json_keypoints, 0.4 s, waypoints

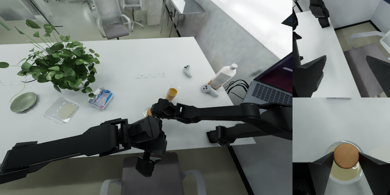R 172 71 47, 30 65 -70, 91 -41 1, 45. L -20 52 187, -25 -68 -69, -94 34 0, 86. Camera -1 114 603, 46 -3 -88, -7 -100 0
{"right": {"points": [135.9, -6.5, 131.0, 142.0, 84.3, 46.2, 201.7, 57.6, 47.1]}, "left": {"points": [9.7, 133.8, 269.9, -69.8, 70.3, 187.1, 29.9, 34.2, 187.0]}}

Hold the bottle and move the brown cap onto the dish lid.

{"right": {"points": [136.0, -6.7, 129.5, 133.1, 87.4, 43.8, 210.6, 52.8, 45.2]}, "left": {"points": [9.7, 133.9, 269.9, -69.9, 70.4, 187.1, 29.7, 34.1, 187.1]}}
